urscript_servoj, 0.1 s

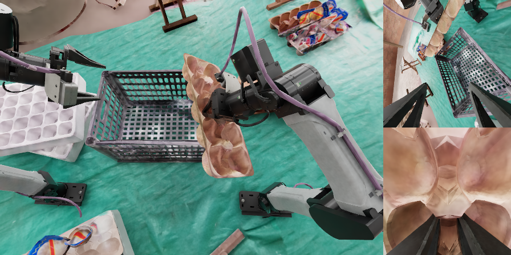R joints 35 81 98 -77 -25 34, 215 -168 329, 13 60 -79, 16 -80 -58, 27. L joints -41 92 125 -75 25 76, 234 106 435, 23 -76 -61, -70 31 -64, 72. Camera -20 -138 788, 38 4 -92, 5 -100 -2
servoj([0.6059, 1.4218, 1.7022, -1.3439, -0.4314, 0.5985]) # right
rq_move(177) # right
servoj([-0.7130, 1.6107, 2.1802, -1.3170, 0.4392, 1.3263]) # left
rq_move(51) # left

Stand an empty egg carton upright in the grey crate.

servoj([0.6890, 1.4988, 1.7646, -1.2837, -0.5045, 0.5336]) # right
rq_move(186) # right
servoj([-0.7662, 1.6686, 2.2371, -1.2874, 0.5009, 1.4474]) # left
rq_move(54) # left
